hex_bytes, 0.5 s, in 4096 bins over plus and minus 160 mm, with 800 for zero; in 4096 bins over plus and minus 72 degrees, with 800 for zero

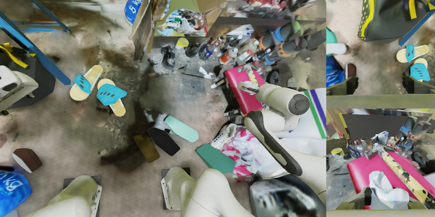R 597 577 268, 21 82 54, 97 -8 -24, 29. L -408 569 126, 0 100 -1, 70 1 72, 78. Camera 851, 20 95 23, 98 -21 0

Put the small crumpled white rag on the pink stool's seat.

7827F88B88067FB7FEA81800800800800800800000
